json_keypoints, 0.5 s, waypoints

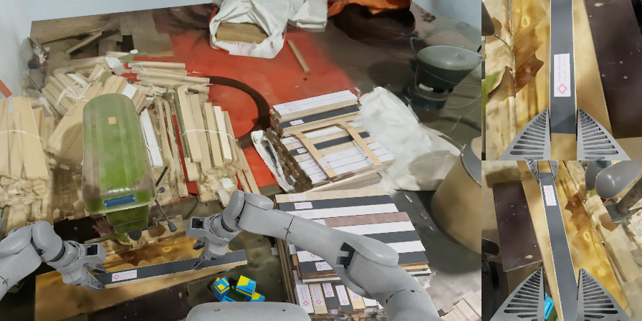R 501 122 334, 9 43 -90, 100 -1 10, 58. L 456 423 274, 17 -22 -96, -97 -19 -13, 45. Camera -95 23 1355, 71 -3 -70, -1 -100 3
{"right": {"points": [490.1, 70.8, 442.1, 462.0, 122.5, 330.4, 540.0, 122.1, 338.1]}, "left": {"points": [435.9, 448.5, 389.6, 424.9, 416.5, 270.0, 487.7, 428.7, 278.4]}}

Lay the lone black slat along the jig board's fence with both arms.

{"right": {"points": [470.8, 38.1, 467.0, 456.5, 136.2, 388.4, 530.1, 106.4, 378.6]}, "left": {"points": [448.7, 489.2, 391.0, 460.7, 466.4, 273.4, 479.9, 471.4, 276.1]}}
